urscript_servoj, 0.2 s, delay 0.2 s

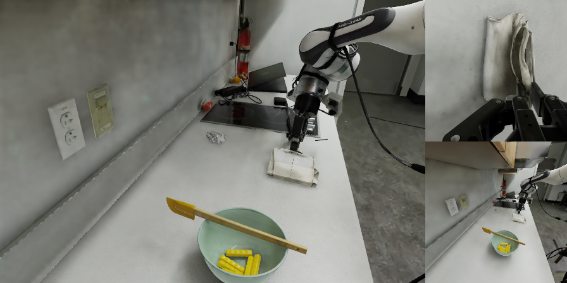R joints -34 61 9 -57 23 91 -43, 641 -200 76, -13 64 -76, -12 75 65, 9. Camera 370 541 483, 55 -69 -46, -78 -63 2
servoj([-0.5909, 1.0725, 0.1564, -0.9985, 0.3955, 1.5917, -0.7533])
rq_move(228)

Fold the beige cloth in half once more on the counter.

servoj([-0.5900, 1.1053, 0.1554, -0.9373, 0.4023, 1.5895, -0.7526])
rq_move(255)
